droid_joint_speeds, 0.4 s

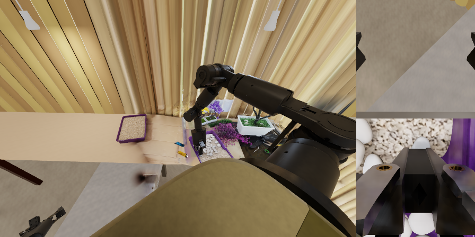R joints 0 88 -80 -67 -16 -40 32, 409 -446 30, -26 0 -96, 30 95 -8, 0. L joints -80 -90 104 -100 19 45 -21, 592 426 7, 73 4 -69, 3 -100 -2, 77. Torso joints 247. Base. Head -34 41. Camera 103 -34 795, 61 -43 -67, -58 -82 0

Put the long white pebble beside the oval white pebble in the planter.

[0.02, -0.03, -0.01, -0.04, -0.01, 0.04, -0.02, 1.00, 0.00, 0.00, 0.00, 0.00, 0.00, 0.00, 0.00, 0.00, 0.000, 0.000, 0.000, 0.002, 0.00, 0.00]
